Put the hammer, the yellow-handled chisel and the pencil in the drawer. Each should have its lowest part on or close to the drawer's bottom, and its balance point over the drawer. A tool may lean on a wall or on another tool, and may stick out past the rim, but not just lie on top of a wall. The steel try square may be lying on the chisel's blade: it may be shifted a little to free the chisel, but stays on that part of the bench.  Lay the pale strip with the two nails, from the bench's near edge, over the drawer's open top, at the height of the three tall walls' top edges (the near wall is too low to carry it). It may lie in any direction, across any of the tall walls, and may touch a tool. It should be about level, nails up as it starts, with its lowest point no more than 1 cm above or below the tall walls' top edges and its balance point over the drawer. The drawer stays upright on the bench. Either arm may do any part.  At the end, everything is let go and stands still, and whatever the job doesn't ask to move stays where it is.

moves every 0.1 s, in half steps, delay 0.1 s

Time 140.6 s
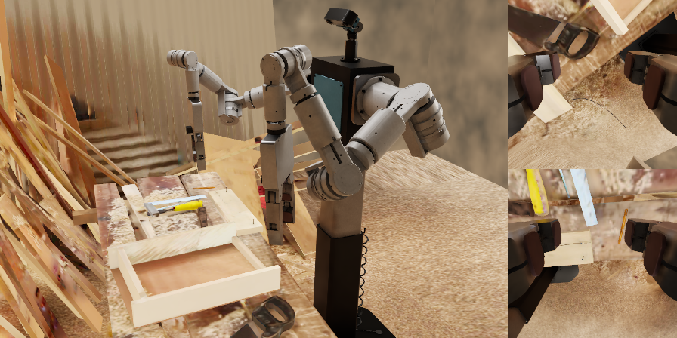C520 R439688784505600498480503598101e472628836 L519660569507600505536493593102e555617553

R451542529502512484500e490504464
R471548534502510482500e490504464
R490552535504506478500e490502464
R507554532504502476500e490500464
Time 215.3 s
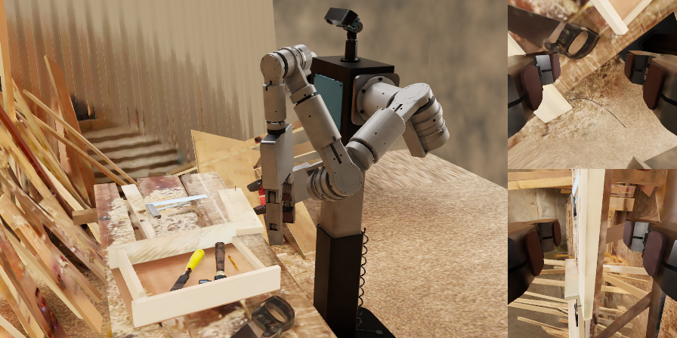C520 R500721762407524470522597508101e569661860 L519660569507600505536493593102e555617553

hold
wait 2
R490502498500500500491
R481504495500500500491
R477502494500500500490
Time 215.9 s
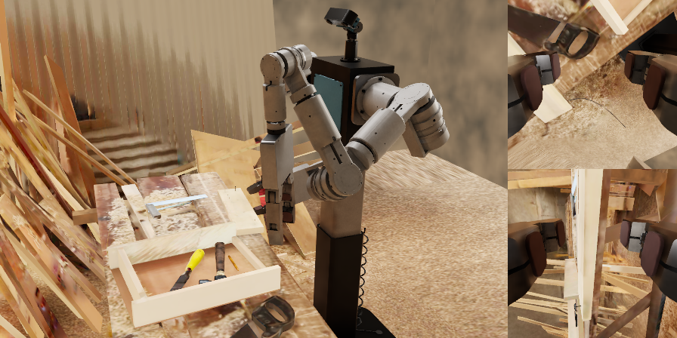C520 R499722761408524470523597507091e569661860 L519660569507600505536493593102e555617553

R477502494500500500491
R477504492500500500491
R477504492500500500490
R481500495500500500496
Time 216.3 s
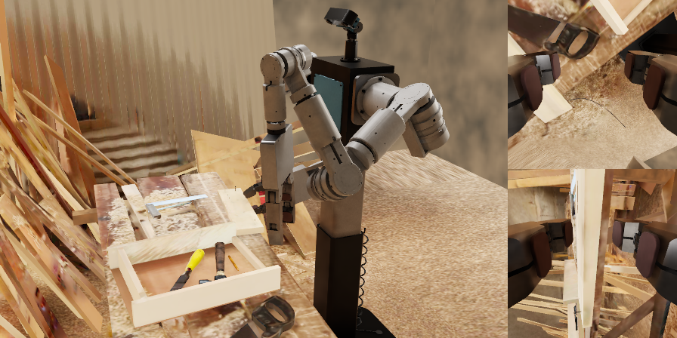C520 R494723759408524470523597507069e566662860 L519660569507600505536493593102e555617553

R486500497
R488500498500500500496
R489500496
R492500497499500502460
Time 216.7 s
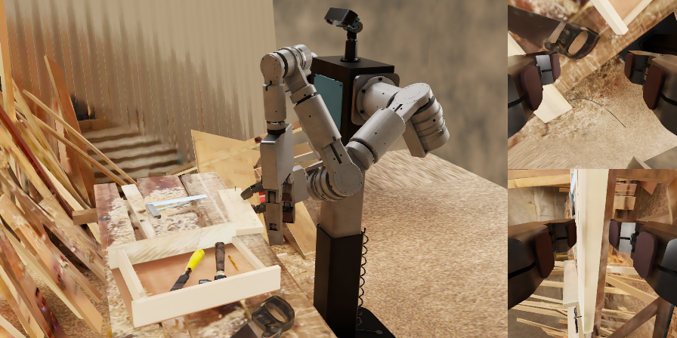C520 R491723758408524470523597507057e565662860 L519660569507600505536493593102e555617553

R497498501499500502460
R499500502502500501479
R500500500502500501495
hold
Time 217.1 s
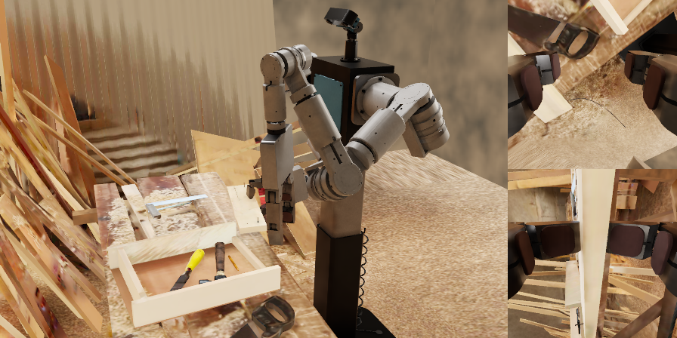C520 R490723758408523470523597506004e564663859 L519660569507600505536493593102e555617553

hold
hold
hold
R500490500
R500478500
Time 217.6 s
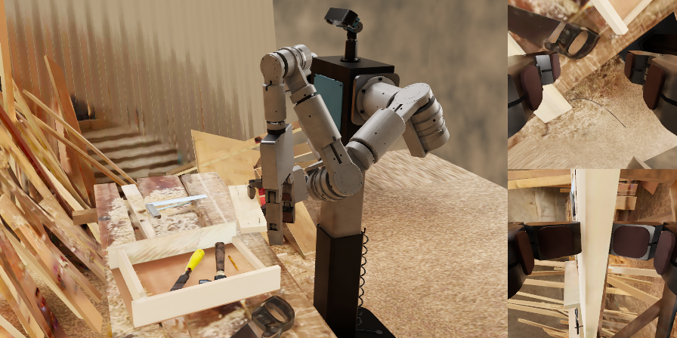C520 R490722758408524470522597507004e564662860 L519660569507600505536493593102e555617553

R500474500
R500474500
R500474500
R499474502499500504498
